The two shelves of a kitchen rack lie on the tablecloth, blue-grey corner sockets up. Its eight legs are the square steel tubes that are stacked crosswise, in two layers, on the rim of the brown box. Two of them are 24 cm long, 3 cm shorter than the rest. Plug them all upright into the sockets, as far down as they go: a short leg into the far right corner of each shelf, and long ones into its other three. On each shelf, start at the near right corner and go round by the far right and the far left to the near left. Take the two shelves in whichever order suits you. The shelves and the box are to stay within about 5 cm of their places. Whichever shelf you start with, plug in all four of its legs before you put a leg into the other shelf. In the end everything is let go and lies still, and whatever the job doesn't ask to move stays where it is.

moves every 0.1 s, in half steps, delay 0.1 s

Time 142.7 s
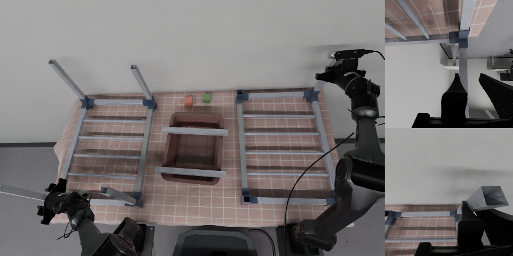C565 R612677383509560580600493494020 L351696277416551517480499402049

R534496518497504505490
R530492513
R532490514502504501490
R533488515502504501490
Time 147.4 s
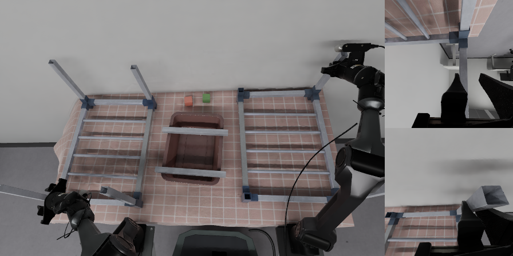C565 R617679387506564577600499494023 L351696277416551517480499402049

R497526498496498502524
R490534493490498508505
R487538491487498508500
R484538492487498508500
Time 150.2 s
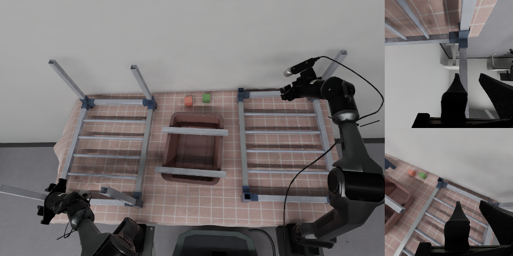C565 R570682367474577558590499543045 L351696277416551517480499402049

R413508479498470496500
R413510479498470496500
R413514479498468496500
R414514480497468498500
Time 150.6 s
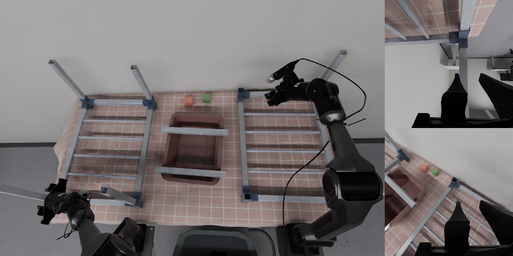C565 R556683364466579552582498557045 L351696277416551517480499402049

R413518482497468498500
R413520482497470498500
R413516482497470498500
R413514482499470497500
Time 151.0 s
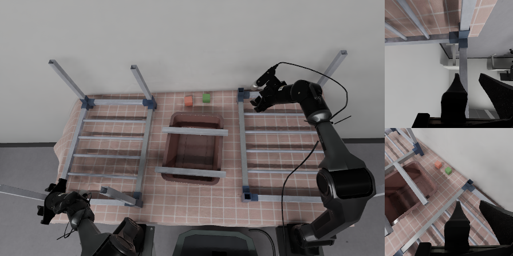C565 R542686360459580543572499570045 L351696277416551517480499402049

R413514482499470497500
R411516481499470497500
R413516479498470499500
R414516478498470499500
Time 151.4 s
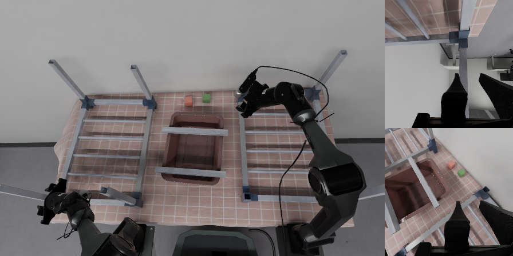C565 R528689357454581535560499580045 L351696277416551517480499402049

R415516479500470500500
R414516478500470500500
R414516478501470498500
R415516476503470499500
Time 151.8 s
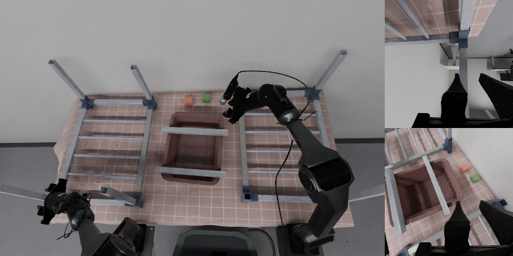C565 R514692353449582526547500588045 L351696277416551517480499402049

R413516475503470499500
R416516474502472501500
R414516473502472501500
R443510481502480501500
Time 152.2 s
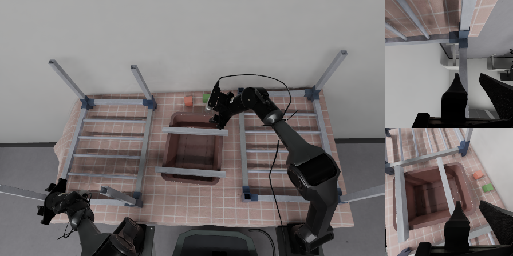C565 R501695349446582519533500595045 L351696277416551517480499402049

R447510481502482501500
R451508484502482501500
R450508485504482501500
R461506486503486499500
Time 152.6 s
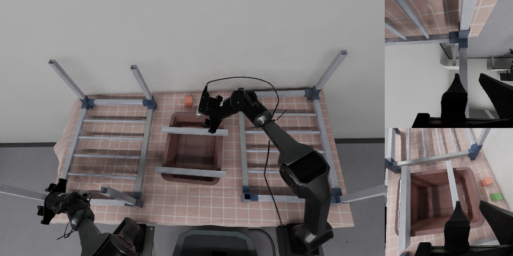C565 R493697346444582514524500597045 L351696277416551517480499402049

R467506488502488501500
R471504490502490501500
R472504491502490501500
R472504491502490501500
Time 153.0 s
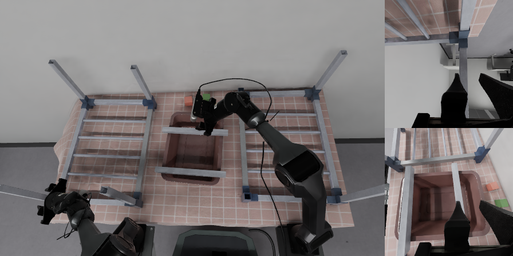C565 R488698344444582511518499598045 L351696277416551517480499402049

R475504490502490501500
R477502491502490501500
R477502491502490501500
R477502491502492501500
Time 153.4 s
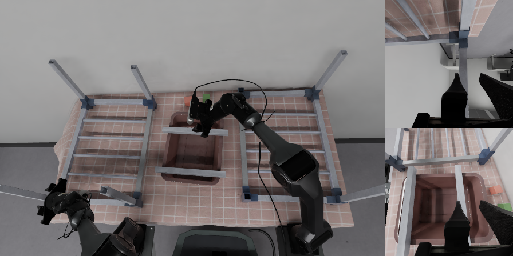C565 R485699343443582509514499599045 L351696277416551517480499402049

R483502493502494501500
R489500495
R494498498
R494498498
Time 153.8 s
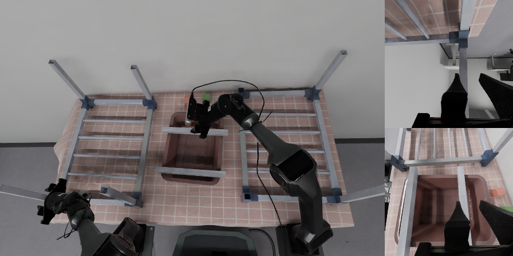C565 R483700342443582508513499599045 L351696277416551517480499402049

R494498498
R494498498
R496498499
R496498499
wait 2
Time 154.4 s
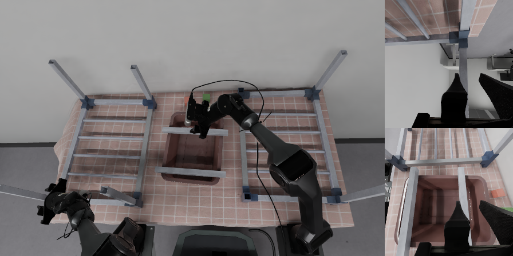C565 R482699342443581508511499599045 L351696277416551517480499402049

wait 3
R481524504
R462546506
R466544508
R466546508
R463546511
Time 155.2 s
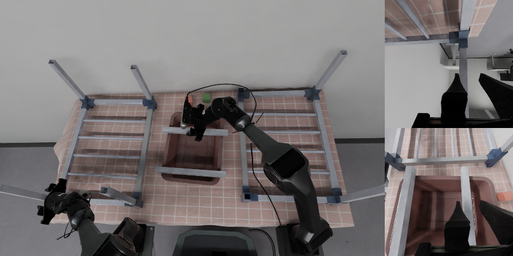C565 R478706342443582506510499599045 L351696277416551517480499402049

R465538512
R470532509
R484516506
R493504507
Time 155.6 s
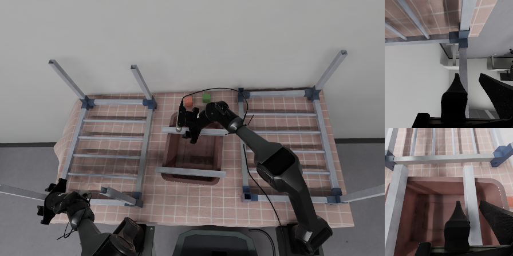C565 R473713342443582506510499600045 L351696277416551517480499402049

R498498506503502502460
R498496506503502502460
R499496504502502501470
R501498503502502501481
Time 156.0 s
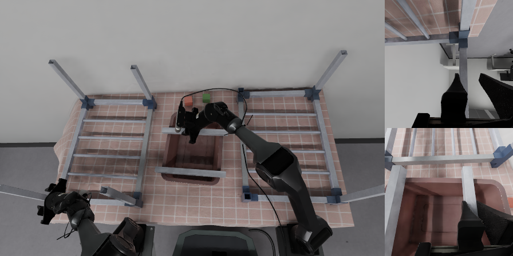C565 R472713343443582507510499599020 L351696277416551517480499402049

R501498503502502501481
R501498503502502501481
hold
hold
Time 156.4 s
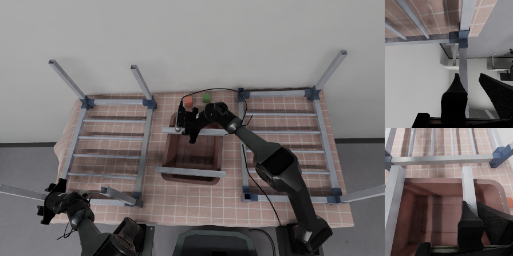C565 R472713343442581508511498599020 L351696277416551517480499402049

R516478498
R529460496
R538446494
R541440496
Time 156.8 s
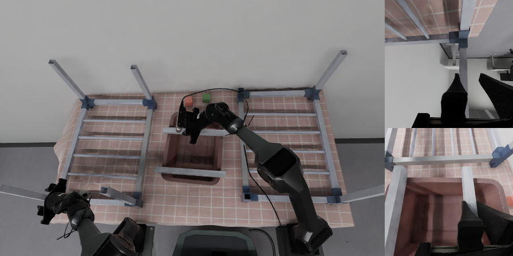C565 R473711342442581508511498599020 L351696277416551517480499402049

R543440498
R542446495
R547452495504496493490
R552458499511494491490
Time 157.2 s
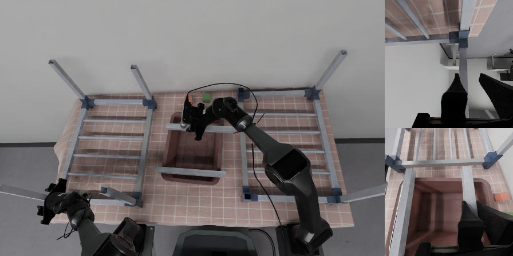C565 R479703342442581509511498599020 L351696277416551517480499402049

R556472507524490482490
R560484514535486478490
R558490522540484474490
R554490527544484474490
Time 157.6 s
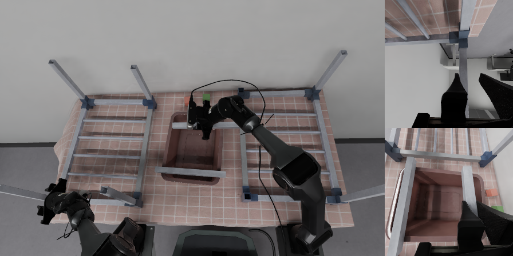C565 R486699342448584515505485599020 L351696277416551517480499402049

R550488529544484474490
R550486529544482474490
R550482529543482472490
R549480528542480470490
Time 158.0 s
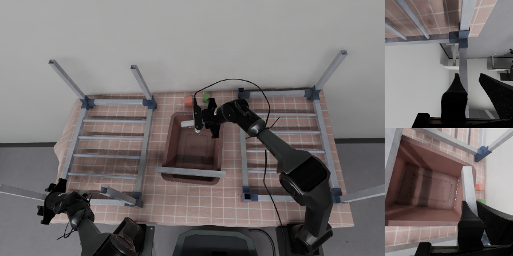C565 R494699346457586530493464593020 L351696277416551517480499402049

R547478527540480469490
R545476526539478468490
R545476526537478467490
R545474526536478464490
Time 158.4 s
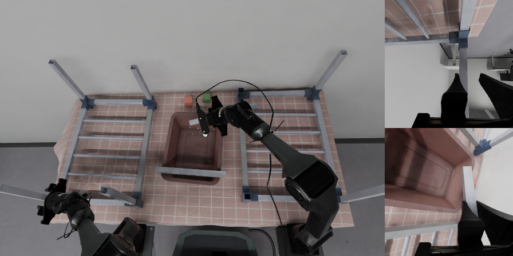C565 R502698350467585542476449583020 L351696277416551517480499402049

R546474529535478463490
R545472530533478462490
R544468532531478461490
R544466532530478460490
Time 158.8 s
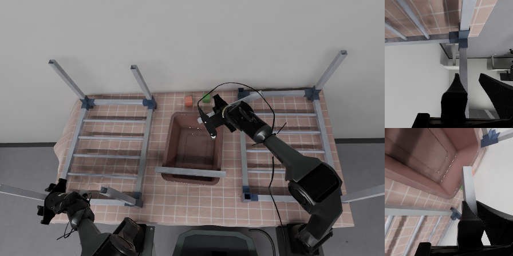C565 R509696354478582553456443570020 L351696277416551517480499402049

R542462534529480457490
R542458534529482457490
R541454535528484456490
R542452538528484456490
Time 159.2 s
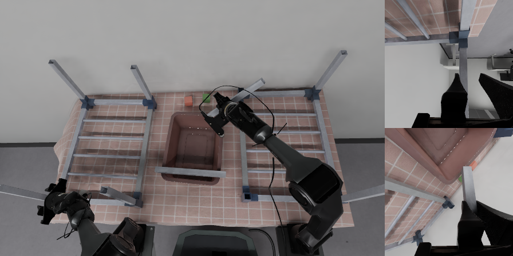C565 R515692359488578562437446556020 L351696277416551517480499402049

R541454540526486455490
R541462540525488452490
R540472541522488450490
R538482543520488449490
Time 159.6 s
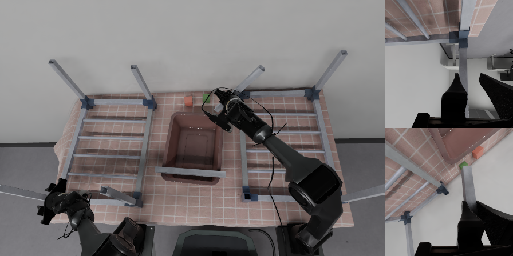C565 R520686364499570572421456543020 L351696277416551517480499402049

R538490547519488450490
R537490549519488450490
R537490556519488450490
R534488560522486450490
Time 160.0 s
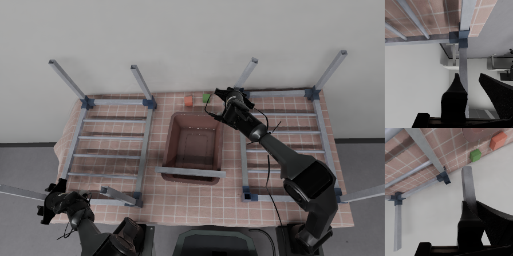C565 R524686370510562578409474532020 L351696277416551517480499402049

R538484565523484452490
R542480570524482454490
R544478571523480452490
R542480567520482456490
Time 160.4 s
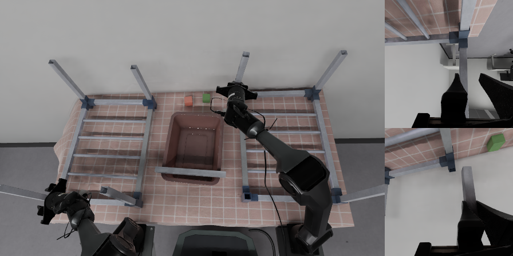C565 R529685380515550585402494520020 L351696277416551517480499402049

R534482550515488467490
R528488543513490470490
R525490538512490472490
R523492537512490472490
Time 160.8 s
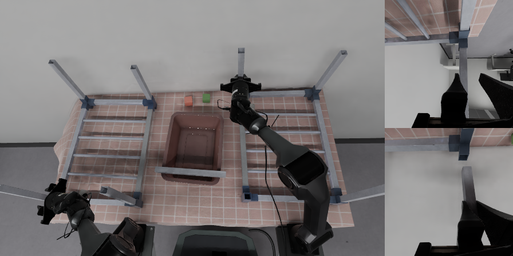C565 R533685387515542590401509512020 L351696277416551517480499402049

R521492533511492476490
R516496523508496484490
R513502513507500490490
R509506508504502493490
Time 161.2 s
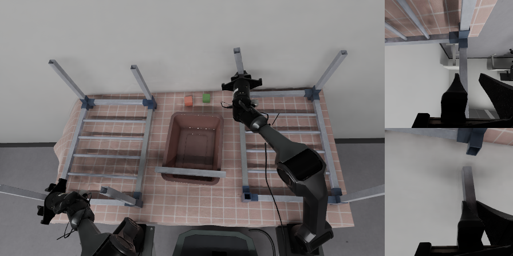C565 R533686390513537592402519506020 L351696277416551517480499402049

R510506507503504495490
R509506504502504497490
R508506503502504497490
R508502503503504495490
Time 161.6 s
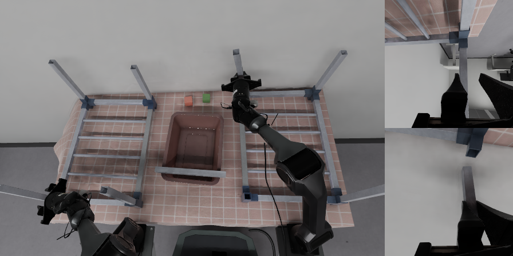C565 R533688391513537592402519506020 L351696277416551517480499402049

R509500504503504495490
R511496505503504495490
R511496505505504496490
R511494505505504496490
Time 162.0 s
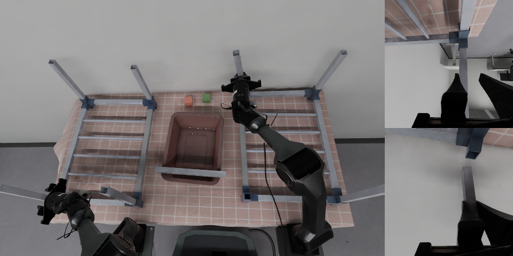C565 R533688391513537592402519506020 L351696277416551517480499402049

R511494505503504495490
R511496502502504497490
R509496501
R506494502
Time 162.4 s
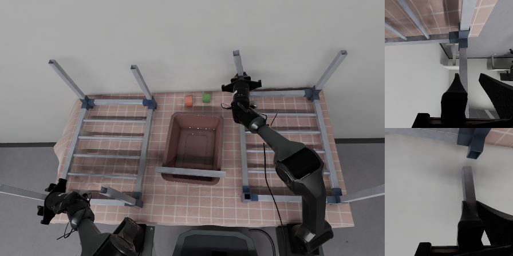C565 R534688391514536592402520507020 L351696277416551517480499402049

R502496501
hold
hold
hold
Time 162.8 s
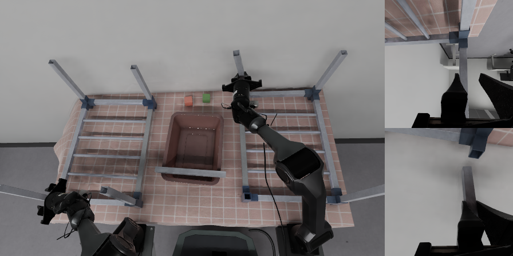C565 R534688391515535592402521508020 L351696277416551517480499402049

hold
R501514491
R502532479
R499540477
R493532481
R491524489
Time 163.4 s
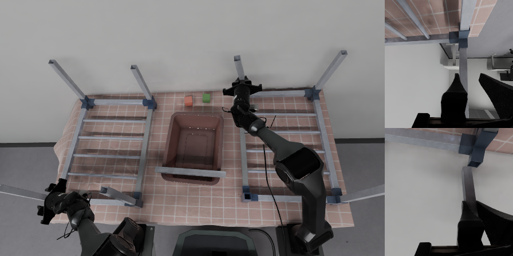C565 R535693389515536592402520508020 L351696277416551517480499402049

R492526490
R496528492
R496526492
R492524490
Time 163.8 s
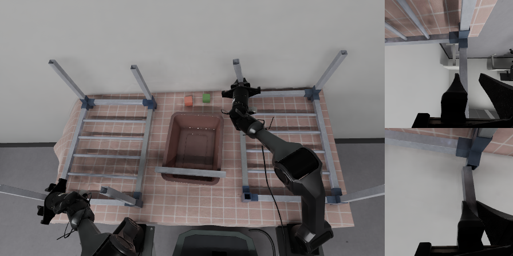C565 R534694388515534593402520508020 L351696277416551517480499402049

R487524487
R484524482495498497490
R480524479494498498490
R481522478494500498490
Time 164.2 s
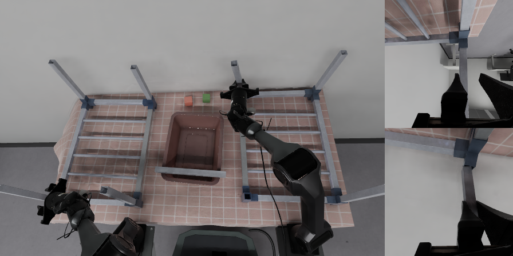C565 R532695387515533593402520508020 L351696277416551517480499402049

R483518479
R485516480
R484514482
R488516485491498506490
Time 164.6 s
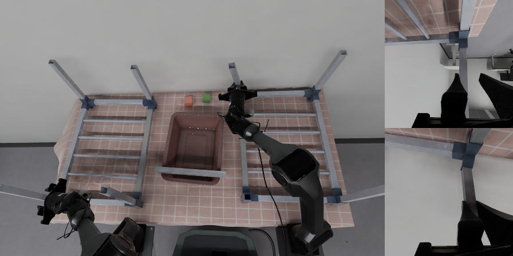C565 R531695386516533593403521509020 L351696277416551517480499402049

R494520491486496510490
R504520501479496517490
R512522511474496524490
R507520507479496520490
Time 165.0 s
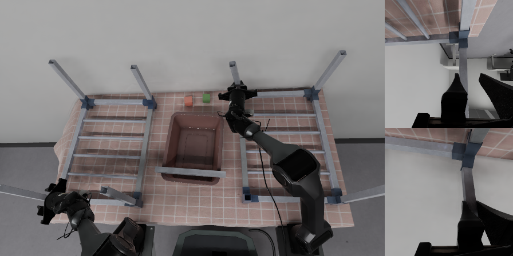C565 R531695386515538592402518508020 L351696277416551517480499402049

R509518508482496519490
R510514510483496518490
R512512511484496516490
R512512511487498515490
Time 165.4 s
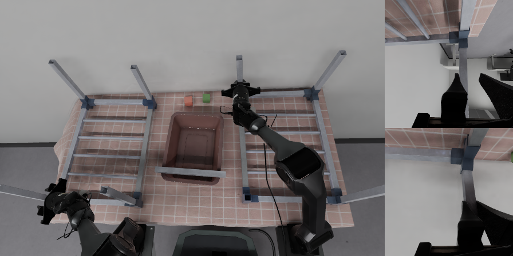C565 R533697388510547588401510506020 L351696277416551517480499402049

R509510511488498514490
R511508512489498512490
R509506508492496509490
R512508511492498509490
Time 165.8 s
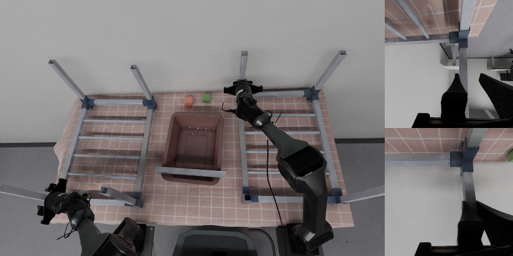C565 R535698390507553585400503506020 L351696277416551517480499402049

R514508512492498509490
R512506511496498507490
R510504507
R508502506
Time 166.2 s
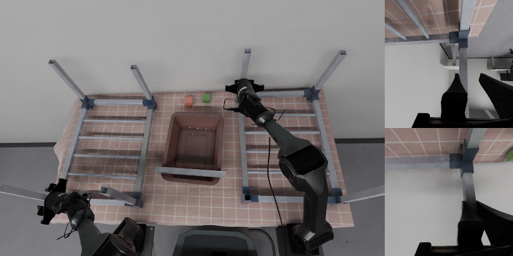C565 R536698390505556583400500506020 L351696277416551517480499402049

R508502506
R508502506
R508502506
R507502504
R503502502
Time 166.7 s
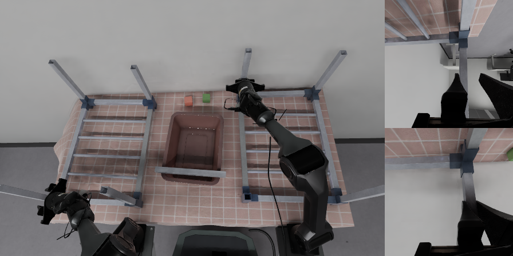C565 R536698391504556583400499505020 L351696277416551517480499402049

hold
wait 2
R500510500
R500518500
R500524500
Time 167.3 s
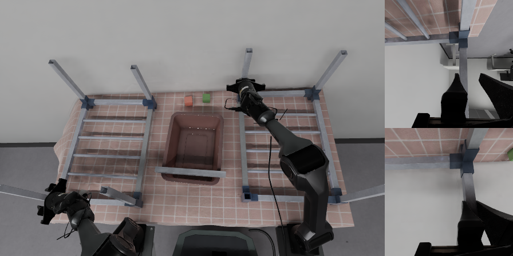C565 R537699391503556583400499505020 L351696277416551517480499402049

R500526500
R498518499500502500531
R498512499498502499531
R497512498498500499524
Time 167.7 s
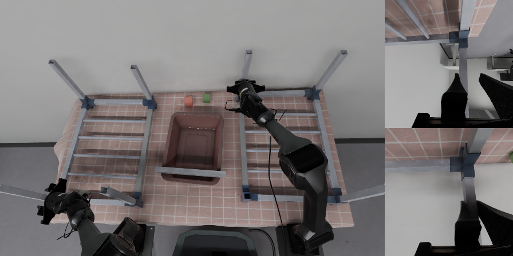C565 R537701392504555583400499505035 L351696277416551517480499402049

R493508496497500501505
R493506496
R492504494
R492504497
